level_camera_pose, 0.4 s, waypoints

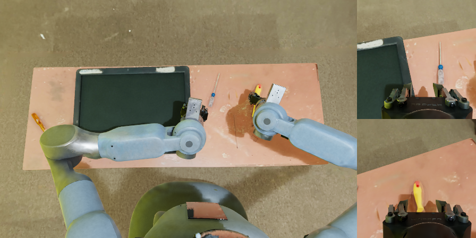R 320 1020 330, 19 85 49, 93 0 -36, 57. L 67 1001 291, 13 82 55, 98 -2 -20, 43. Camera 1095, 0 97 23, 100 0 0
R580755332519585549593500464057 L517750323513582555598498480043

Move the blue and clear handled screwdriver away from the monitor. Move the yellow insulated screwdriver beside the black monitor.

R580755332519585549593500464058 L531756324518581556595500470044
